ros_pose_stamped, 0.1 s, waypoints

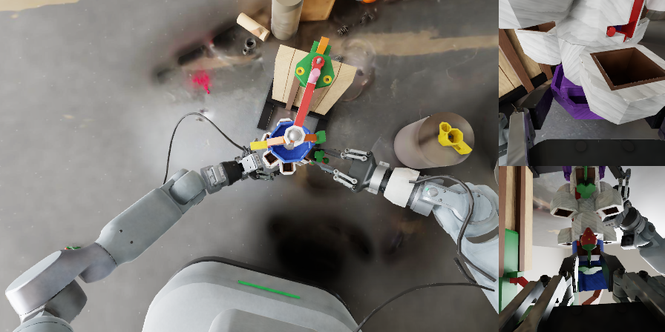R 384 -37 294, 17 89 -42, -98 18 -2, 28. L 396 39 107, 54 -76 -35, -82 -58 -1, 84. Camera 289 69 967, 5 7 -100, 23 -97 -5
right_pose: {position: {x: 0.3835, y: -0.0367, z: 0.2940}, orientation: {x: -0.543, y: 0.645, z: 0.336, w: 0.419}}
right_gripper: {position: 0.0276}
left_pose: {position: {x: 0.3957, y: 0.0391, z: 0.1070}, orientation: {x: 0.729, y: -0.380, z: 0.507, w: 0.260}}
left_gripper: {position: 0.0838}

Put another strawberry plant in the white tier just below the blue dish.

right_pose: {position: {x: 0.3835, y: -0.0252, z: 0.2952}, orientation: {x: -0.546, y: 0.641, z: 0.340, w: 0.419}}
right_gripper: {position: 0.0000}
left_pose: {position: {x: 0.3957, y: 0.0393, z: 0.1071}, orientation: {x: 0.729, y: -0.380, z: 0.507, w: 0.260}}
left_gripper: {position: 0.0428}
